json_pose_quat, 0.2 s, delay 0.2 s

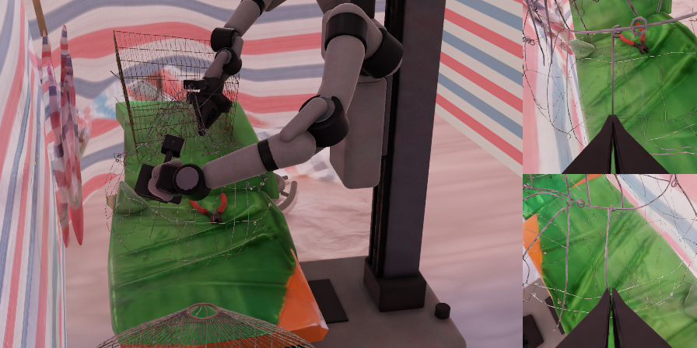R 402 -73 294, 30 56 -77, 82 -56 -9, 2. L 516 142 246, -8 -81 -59, -93 28 -25, 1. Base. Camera 588 1764 1066, -16 -89 -44, -98 18 0
{"right": {"position": [0.402, -0.073, 0.294], "rotation": [0.194, -0.839, -0.425, -0.280], "gripper": 0.002}, "left": {"position": [0.516, 0.142, 0.246], "rotation": [0.285, 0.486, -0.747, 0.354], "gripper": 0.001}, "base": [0.000, 0.000, 0.000]}

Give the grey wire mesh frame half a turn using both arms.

{"right": {"position": [0.407, -0.075, 0.294], "rotation": [0.212, -0.820, -0.458, -0.270], "gripper": 0.000}, "left": {"position": [0.505, 0.146, 0.246], "rotation": [0.276, 0.512, -0.726, 0.366], "gripper": 0.000}, "base": [0.000, 0.000, -0.001]}
